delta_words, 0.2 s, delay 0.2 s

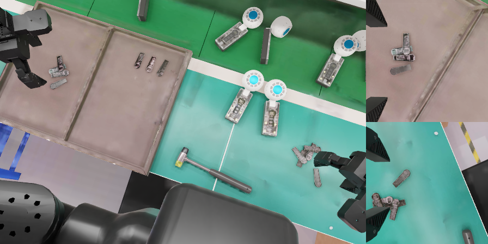R 384 762 -2, 0 100 0, -75 0 66, 78. L -409 755 298, 0 100 0, 21 0 -98, 108. Camera 862, -1 98 18, 100 1 0

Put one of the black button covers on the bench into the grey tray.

R right 7 down 30 near 12 ccw 39 close 34 L tipaway 0
